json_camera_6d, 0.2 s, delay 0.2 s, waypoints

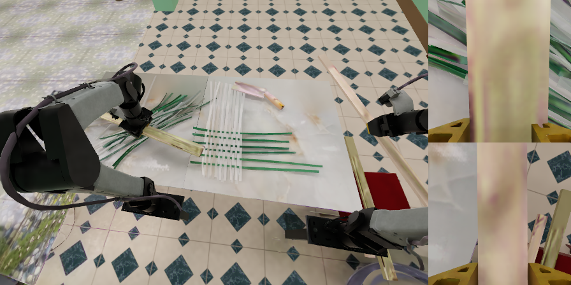R 535 -54 561, -1 1 100, 97 -23 1, 29. L -283 -51 663, -18 37 91, 43 -80 41, 32. Camera 619, -7 -48 -88
{"right": {"position": [0.535, -0.054, 0.561], "rotation": [-0.227, -0.974, 0.013, 0.974, -0.227, 0.008], "gripper": 0.029}, "left": {"position": [-0.283, -0.051, 0.663], "rotation": [-0.884, -0.468, 0.011, 0.431, -0.805, 0.408], "gripper": 0.032}}

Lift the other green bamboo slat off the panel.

{"right": {"position": [0.565, -0.025, 0.574], "rotation": [-0.174, -0.984, 0.040, 0.985, -0.173, 0.026], "gripper": 0.000}, "left": {"position": [-0.283, -0.051, 0.663], "rotation": [-0.881, -0.473, 0.011, 0.437, -0.804, 0.404], "gripper": 0.000}}
